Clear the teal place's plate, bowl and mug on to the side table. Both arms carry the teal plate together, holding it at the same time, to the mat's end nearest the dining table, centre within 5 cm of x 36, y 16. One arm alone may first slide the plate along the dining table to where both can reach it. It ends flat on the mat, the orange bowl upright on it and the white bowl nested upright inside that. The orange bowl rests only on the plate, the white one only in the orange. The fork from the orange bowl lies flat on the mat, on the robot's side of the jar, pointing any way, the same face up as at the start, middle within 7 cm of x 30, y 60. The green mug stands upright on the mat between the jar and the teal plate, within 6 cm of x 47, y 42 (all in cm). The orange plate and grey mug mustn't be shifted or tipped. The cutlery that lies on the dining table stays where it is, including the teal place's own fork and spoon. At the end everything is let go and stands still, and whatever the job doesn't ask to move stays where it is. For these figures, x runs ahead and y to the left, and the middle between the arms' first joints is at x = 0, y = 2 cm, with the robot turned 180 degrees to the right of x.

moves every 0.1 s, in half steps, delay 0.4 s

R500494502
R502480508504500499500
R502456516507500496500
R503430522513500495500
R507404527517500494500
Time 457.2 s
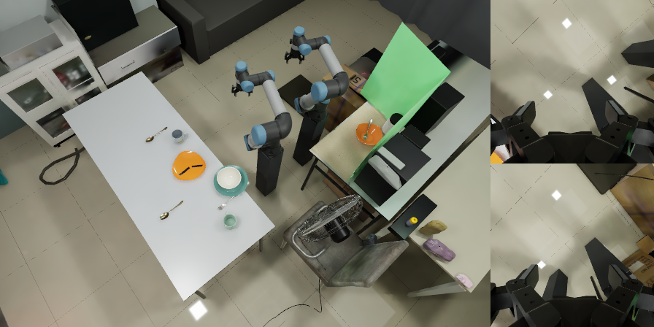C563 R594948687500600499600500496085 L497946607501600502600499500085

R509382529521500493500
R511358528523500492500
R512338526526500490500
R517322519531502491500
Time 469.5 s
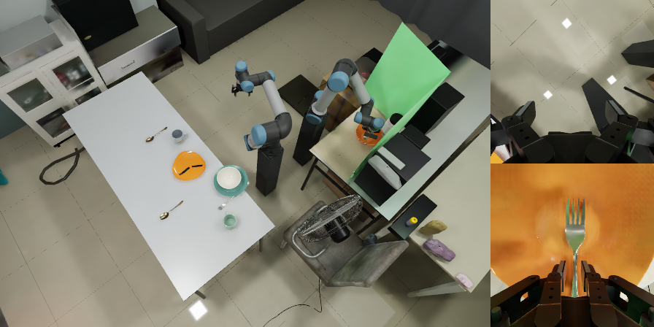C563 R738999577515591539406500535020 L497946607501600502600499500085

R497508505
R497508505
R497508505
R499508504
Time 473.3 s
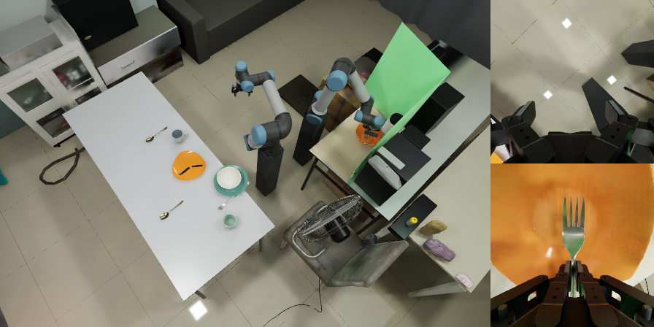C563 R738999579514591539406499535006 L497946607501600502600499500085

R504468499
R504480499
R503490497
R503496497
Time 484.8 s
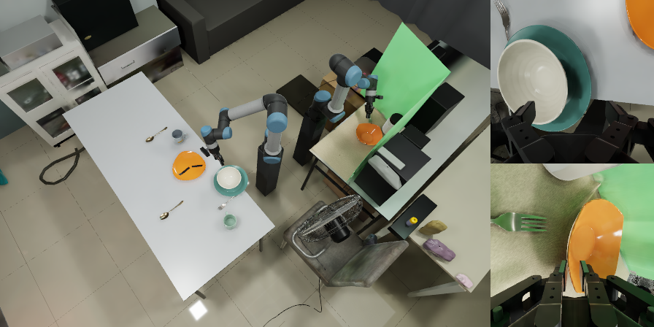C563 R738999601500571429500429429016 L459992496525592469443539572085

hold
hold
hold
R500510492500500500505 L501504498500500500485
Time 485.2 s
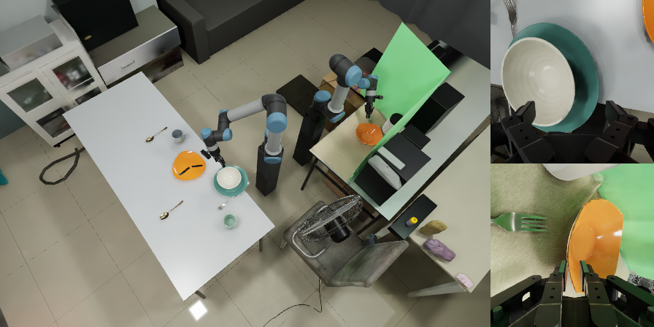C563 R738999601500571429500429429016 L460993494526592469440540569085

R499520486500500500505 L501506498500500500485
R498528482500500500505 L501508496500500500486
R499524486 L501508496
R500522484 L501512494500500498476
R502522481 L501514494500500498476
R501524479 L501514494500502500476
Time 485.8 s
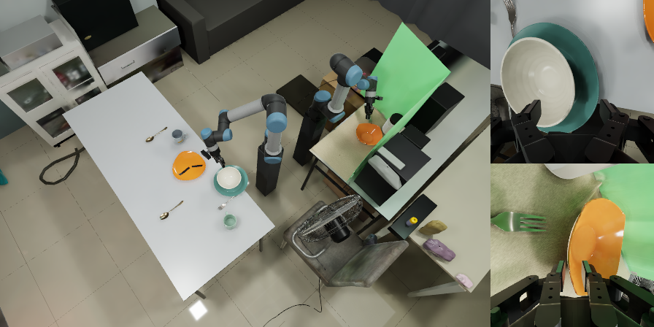C563 R738999599500571429501429429022 L460993494526592469440540569071

R499522480 L501512494500502500490
R499514486 L501508496
R501512487 L501512496500500500478
R502512489 L501514494500500500478
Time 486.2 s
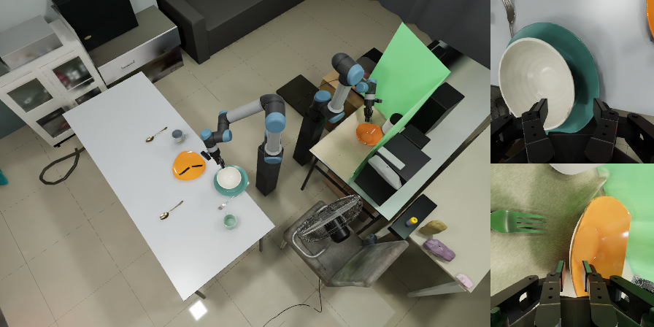C563 R738999596500571429501429429022 L460995493527591469441541569051

R501514485 L500518492500500500478
R501510487 L501514494500500500492
R502506491 L503512495
R501504496 L505512495
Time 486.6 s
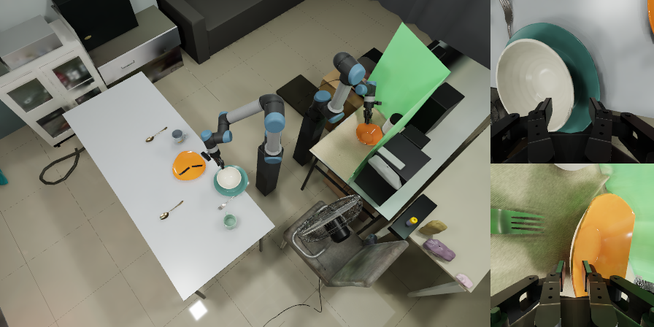C563 R738999594500571429501429429022 L460997492526591469441541570039

L505514495
R501502498 L505514495
L503512495
R501502498 L503510495
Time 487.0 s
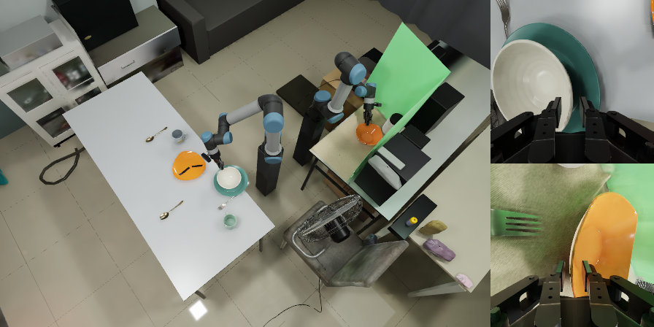C563 R738999592500571429501429429022 L460999491526591469441541570024

L503508495
L505508495
R500502498 L503508495
L503508497
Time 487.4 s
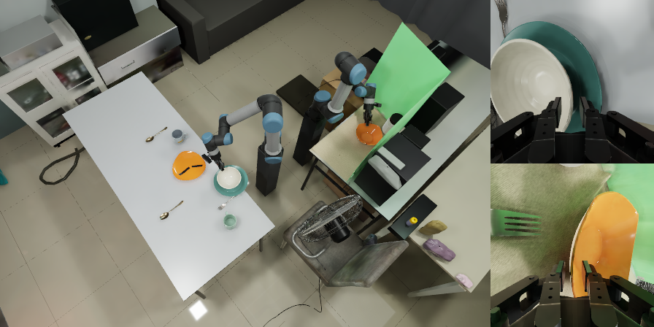C563 R738999591500571429501429429022 L461999491526591469441541570024

L503508497
L503506497
R500500498 L501504498
L501504498
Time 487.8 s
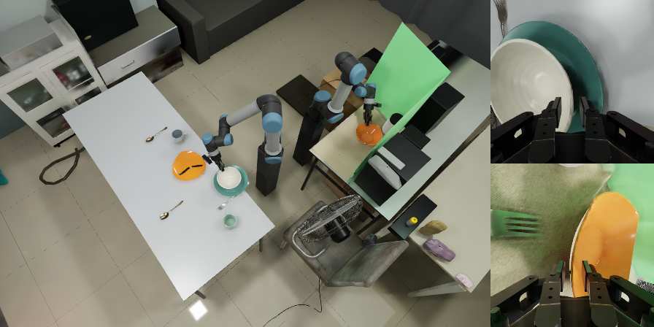C563 R738999591500571429500429429022 L461999490526591469441541570024

R500500500 L503506497
R500500500 L503506497
L503506497
L501506498
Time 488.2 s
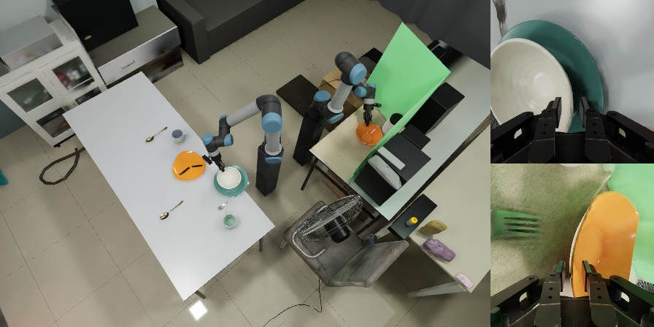C563 R738999591500571429500429429022 L462999490526591469441541570024

L501506498
L501506498
L501504498
hold
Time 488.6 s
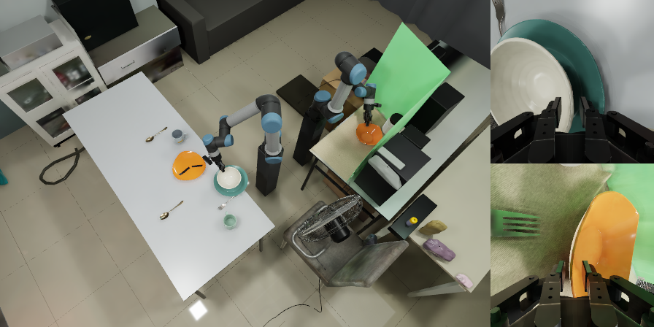C563 R738999591500571429500429429022 L462999489526591469441541570024

hold
hold
hold
R500500500500500500478 L502500500500500500476
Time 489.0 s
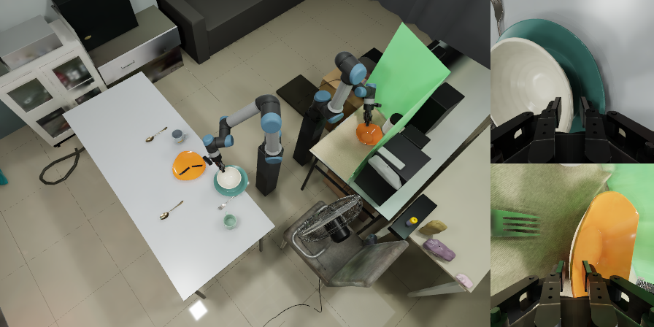C563 R738999591500571429500429429022 L462999489526591469441541570024

R500500500500500500478 L502500500500500500476
R500500500500500500479 L500500500500500500476
R500500500500500500495 L500500500500500500491
L500500500500500500495
L498500500500500500495
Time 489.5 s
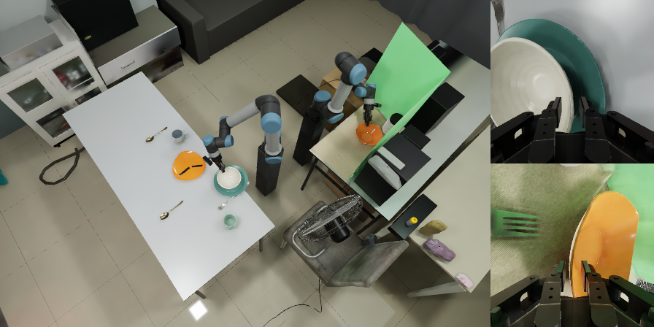C563 R738999591500571429500429429013 L462999489526591469441541570017

L498500500500500500495
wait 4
R500488500 L500492500
R500476500 L500484500
R502468501 L500478500
R502466501 L498478500
R502464501 L498476500
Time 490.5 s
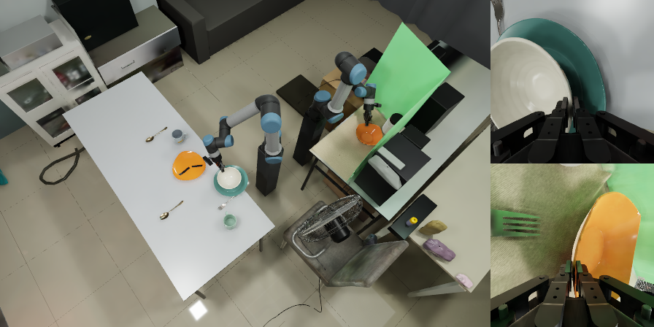C563 R738999591500571429501429429005 L462999489526591469441541570006

R502462501 L498476500
R505472503 L498480500
R505474503 L497478503
R502472501 L495472505
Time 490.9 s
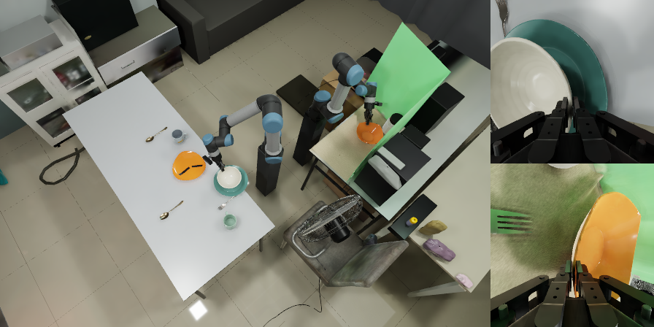C563 R737999591500571429501429429005 L463999489527591469441541570006

R502464501 L493464506
R504462501 L492462508
R505462503 L492462508
R505462503 L492464508
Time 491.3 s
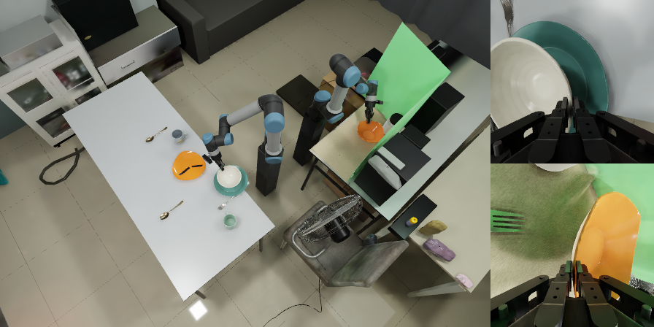C563 R737999591500571429501429429005 L462999489527591469441541570006

R502472501 L493472506
R502484501 L492474508
R502494501 L490472511
R502496501 L489466513
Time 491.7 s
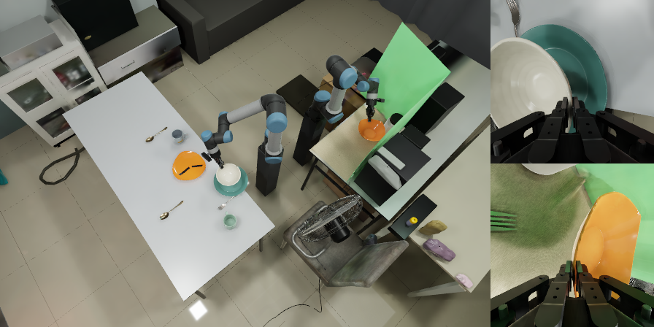C563 R737996591500571429501429429005 L462994490527591469441541570006

R502496501 L489466513
R502496501 L489468515
L489470513
L489472513
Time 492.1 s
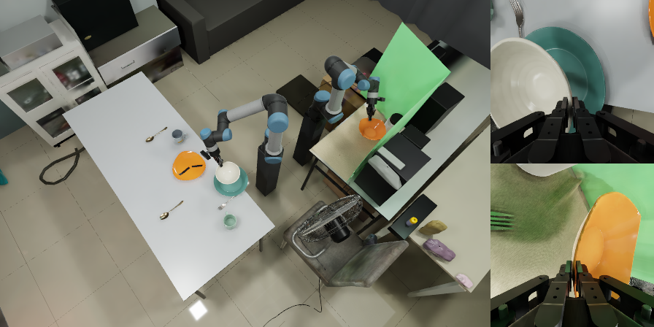C563 R737994591500571429501429429005 L460989491527591469441541570006

L492480508
L494482508
L494482508
L492478510
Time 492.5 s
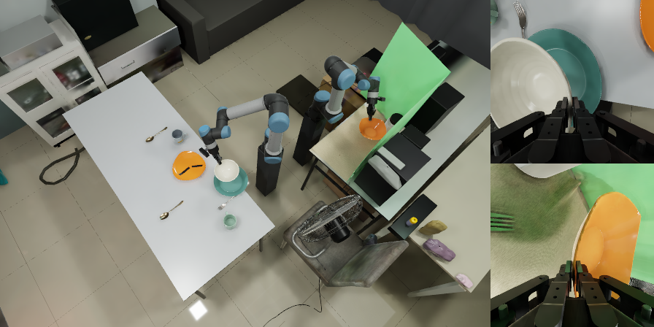C563 R738993591500571429501429429005 L459984493527591469441541570006

L492480508
L494482508
L494484508
L494484508
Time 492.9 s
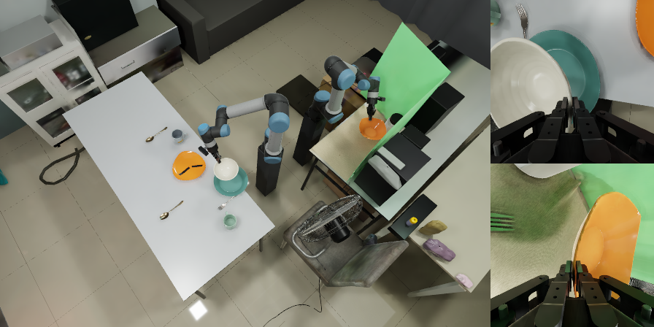C563 R738993591500571429501429429005 L458981494527591469441541570006

L493486506
L495486505
L496488507
L498488507
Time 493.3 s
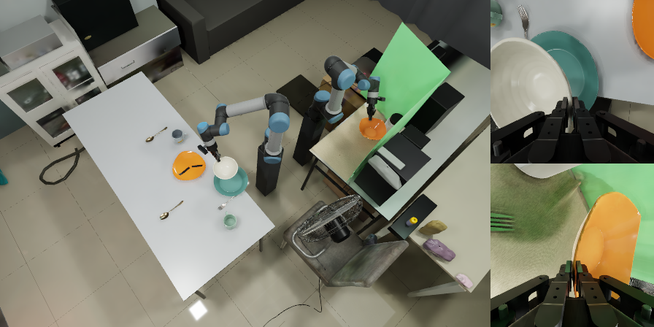C563 R738993591500571429501429429005 L457979495527591469441541570006

L497488505
L497488505
L495490505
L495492505
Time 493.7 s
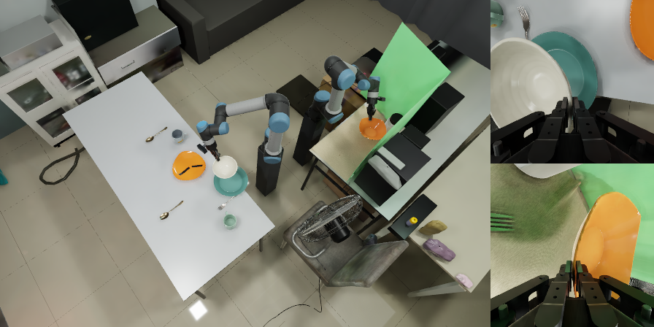C563 R738993591500571429500429429005 L456977496527591469441541570006

L497492503
L497492505
L497490505
L497490505
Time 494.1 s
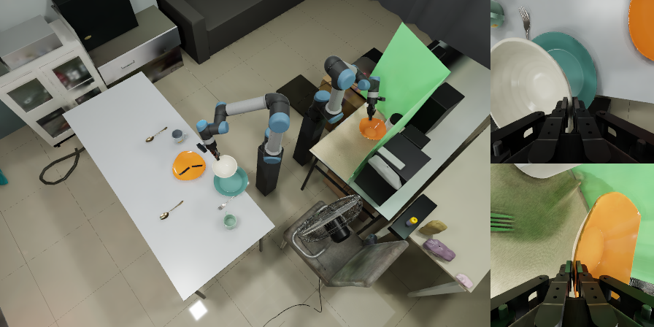C563 R738993591500571429500429429005 L456976496527591469441541570006

L497490503
L497492505
L497490505
L497492505
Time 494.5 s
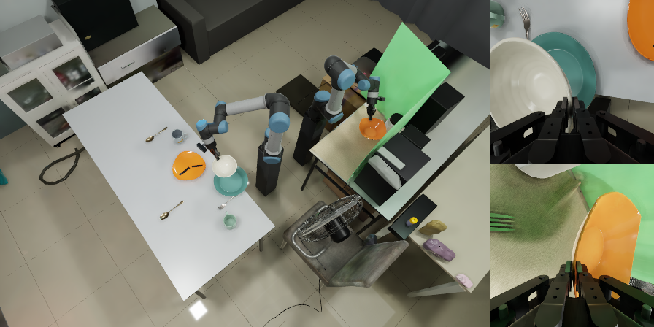C563 R738993591500571429500429429005 L456975497527591469441541570006

L497492503
L497494503
L499496502
L499496502
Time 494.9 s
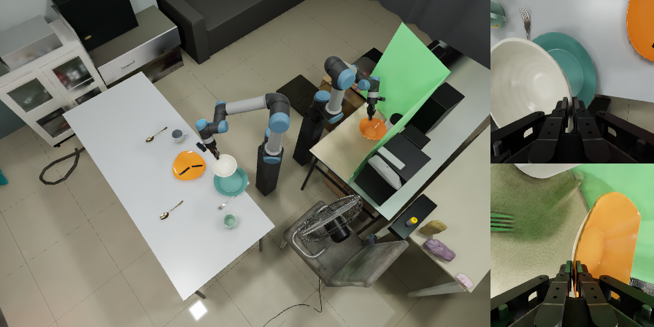C563 R738993591500571429500429429005 L455974497527591469441541570006

L499498502
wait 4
R495500487500506500496
R479498456500522500496
R454496412500544500496
R427494378502562500496
R402492357502576500496
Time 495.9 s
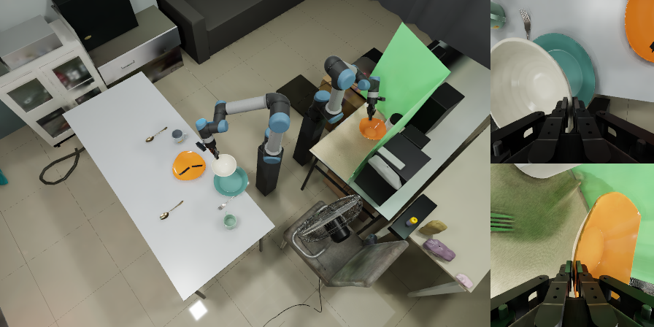C563 R738993591500571429500429429005 L455973498526591469441541570006

R381492356502582500496
R371490369500582502496
R373492393500574502496
R394492421500560502496
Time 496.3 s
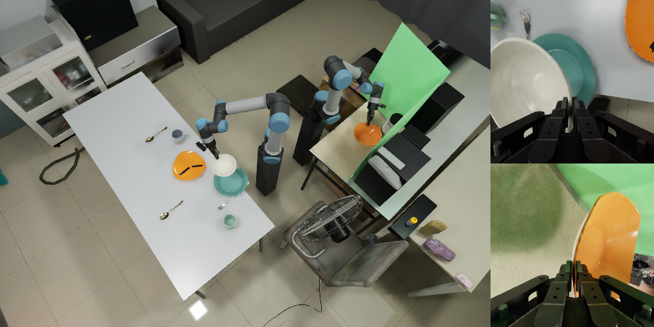C563 R729992575481571433480430431005 L455973498526591469441541570006

R429496453500538500496
R466500479500518500496
R491502496
hold
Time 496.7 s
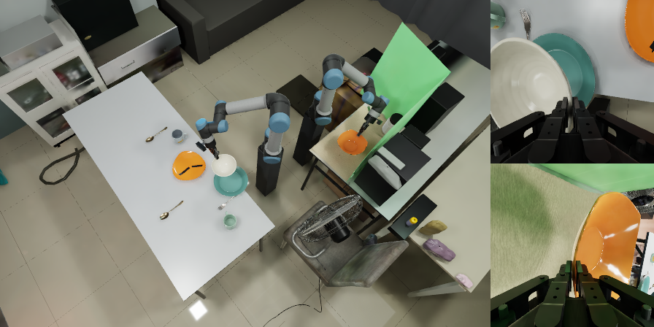C563 R707990552451572450450430449005 L455974498526591469441541570006

hold
hold
hold
hold
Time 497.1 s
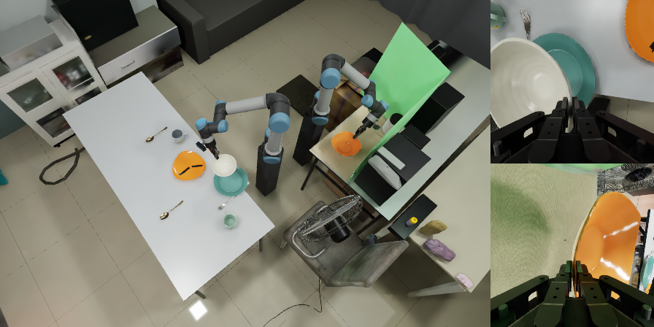C563 R700989548446572456444430455005 L455974498526591469441541570006

hold
R496502493
R489504472502504500496
R478506444502508500496
R460510413503512497496
R442510388501514498496
R419510369501516498496
R396508361501518498496
R371508358501520498496
R349506362500522500496
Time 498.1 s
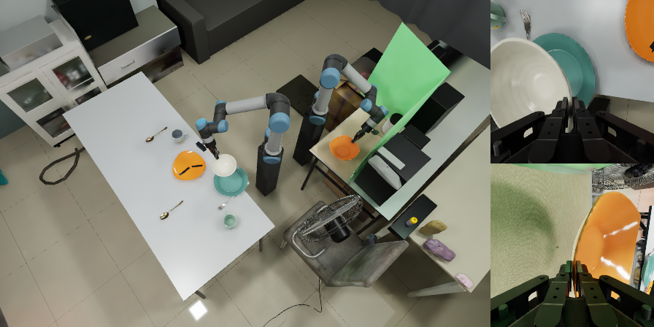C563 R695991537444573460441431457005 L455974498526591469441541570006

R334504374499522502496
R326502392497520503496
R329502416497518503496
R347500436497516505496
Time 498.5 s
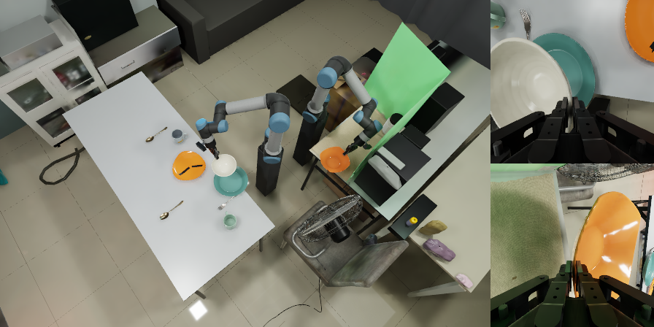C563 R675992513441574468435433464005 L455974498526591469441541570006

R379500457499514504496
R424498475499508502496
R467500490
R493498496
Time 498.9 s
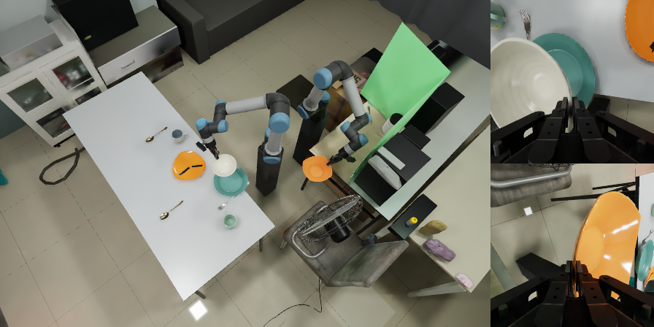C563 R645993494436573475432431473005 L455974498526591469441541570006

hold
hold
hold
R497498495
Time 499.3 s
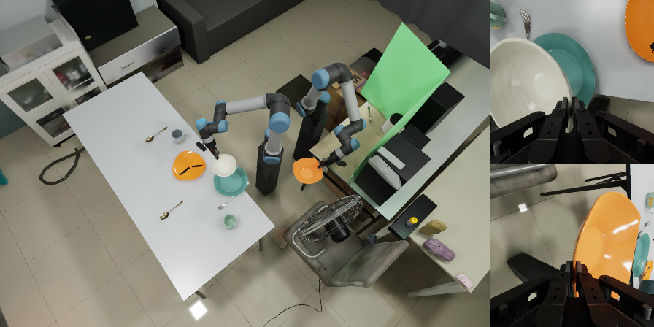C563 R632993490434572478432430477005 L455974498526591469441541570006

R489496482500504502496
R479492464500510500496
R466490444500516500496
R452488429500518500496
R434488415500522500496
R416486407500526500496
R394488400500530500496
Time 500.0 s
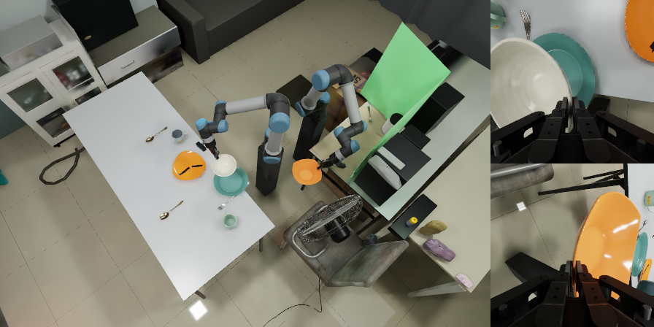C563 R629992486433571480432430480005 L455974498526591469441541570006

R373490401500532502496
R351494404500534502496
R333498413500534500496
R313504424500536500496
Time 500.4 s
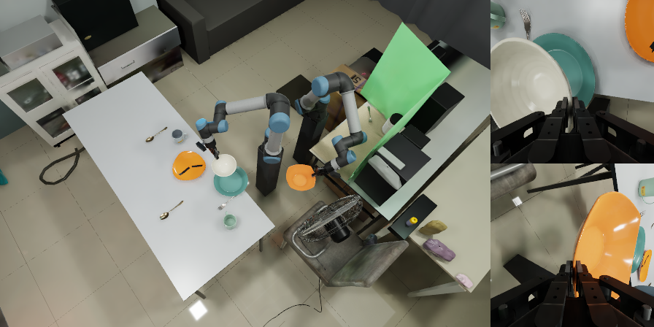C563 R617990470431571490429430490005 L455974498526591469441541570006

R300508439500536500496
R288512459500538500496
R285516480500536500496
R284520501500534500496
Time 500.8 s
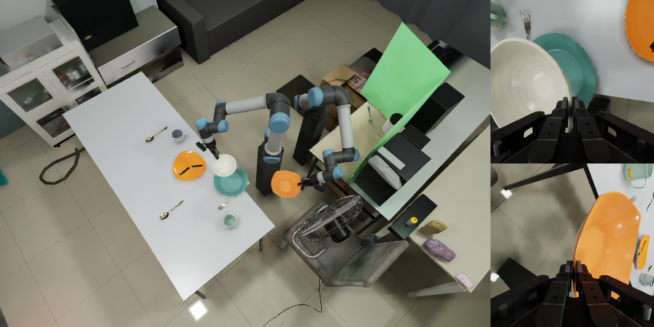C563 R589988453430571505429430505005 L455974498526591469441541570006

R290522518502532500496
R300524534502532500496
R318524546500530500496
R340524553500526500496
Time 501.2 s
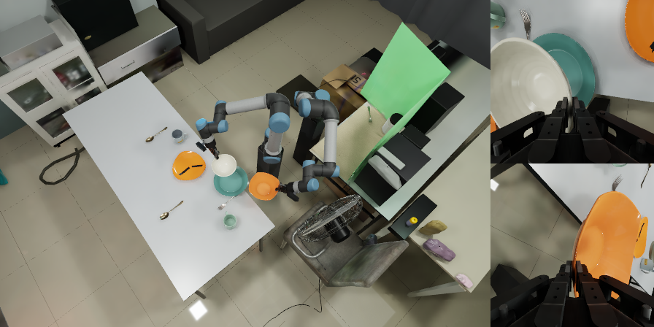C563 R551990446433571520432430521005 L455974498526591469441541570006

R363522554500522500496
R390520549502518500496
R419516540500512500496
R451510526500508500496
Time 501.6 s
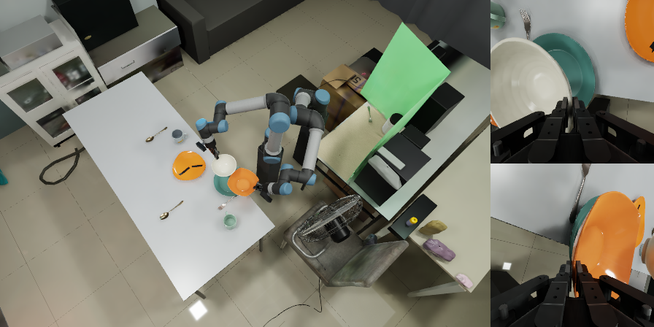C563 R516994453438571533438430534005 L455974498526591469441541570006

R479506513
R495502503
hold
hold
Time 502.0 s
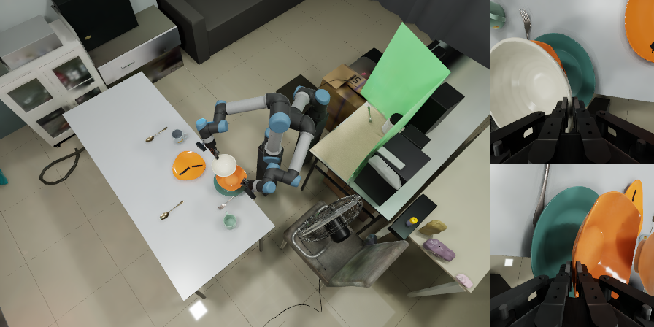C563 R497997461442571540441430540005 L455974498526591469441541570006

hold
hold
R504514499
R505526497
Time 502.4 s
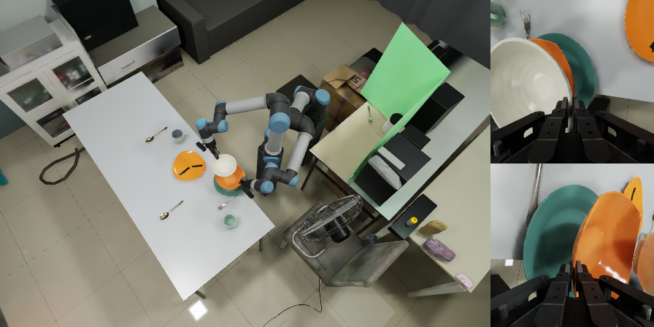C563 R495997462442571540442430541005 L455974498526591469441541570006

R505534497
R505534497
R506530499
R506532499
R504534499
R504528499
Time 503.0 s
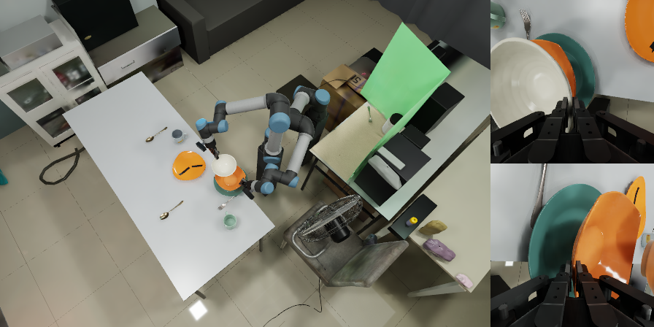C563 R495999461442571540442429541005 L455974498526591469441541570006

R504520499
R504516499
R502514500500500500515
R502510500500500500515
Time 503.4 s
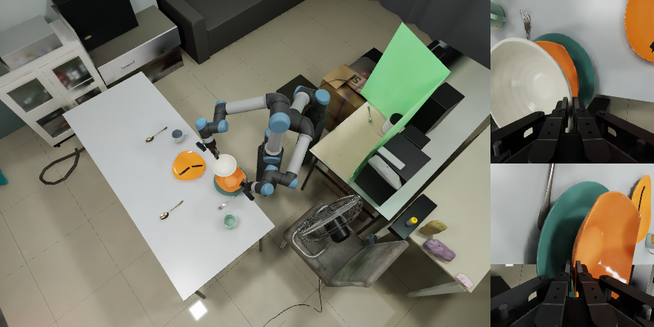C563 R496999461442571540442429541005 L455974498526591469441541570006

R502504500500498500515
R502504500
R502504500
hold
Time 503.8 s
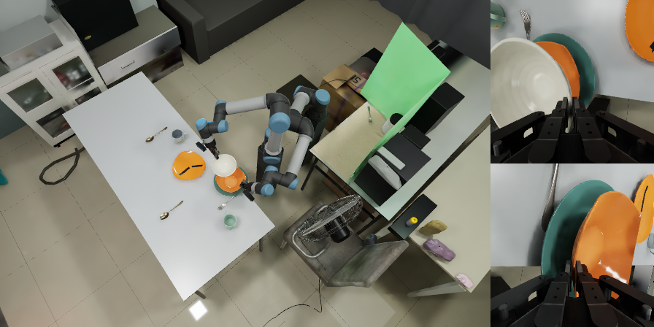C563 R496999461442571540442429541010 L455974498526591469441541570006

hold
hold
hold
hold
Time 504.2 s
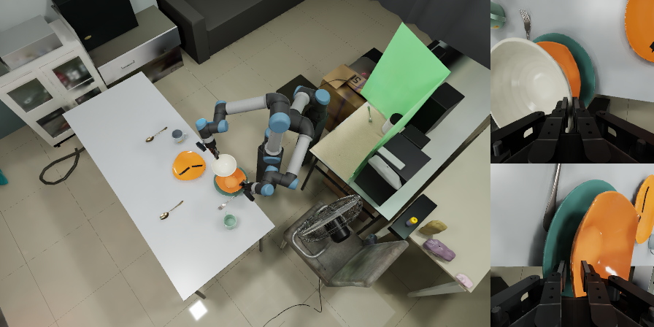C563 R496999461442571540442429540019 L455974498526591469441541570006

hold
R507488494
R512480491
R518472488
R518470488
R519468485
R514476488
R512482491
R508488492
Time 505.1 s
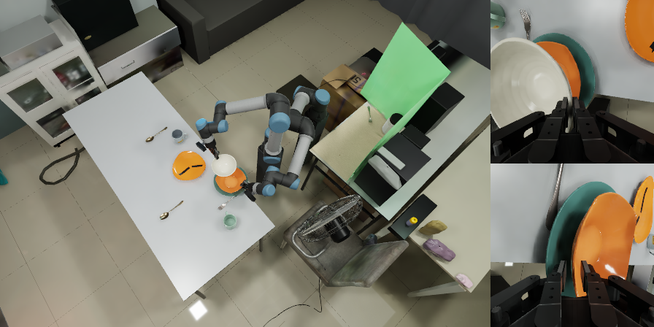C563 R498999460442571540442429540019 L455974498526591469441541570006

R510488491
R508490492
R509496494
R509494494
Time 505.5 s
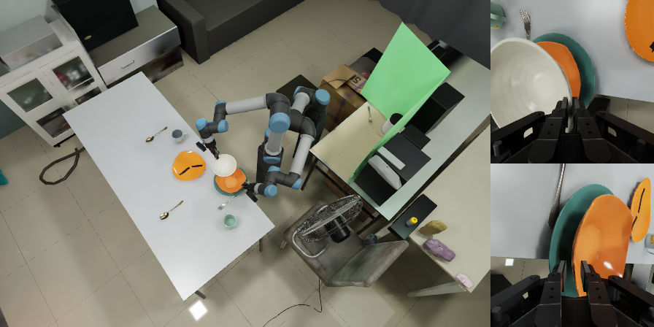C563 R501999458442571540442429540019 L455974498526591469441541570006

R509496494
R507498494
R505496495
R505500497
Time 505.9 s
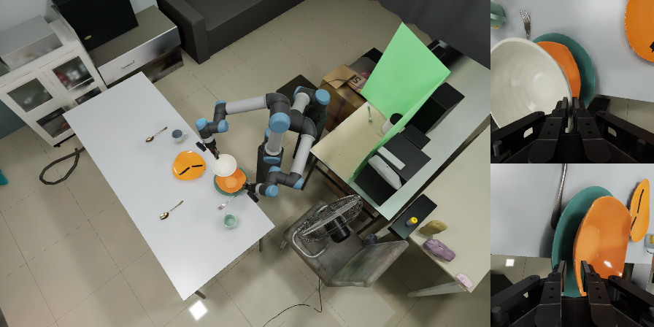C563 R502999457442571540442429540019 L455974498526591469441541570006

R505502497
R505502497
R505500497
R505502497
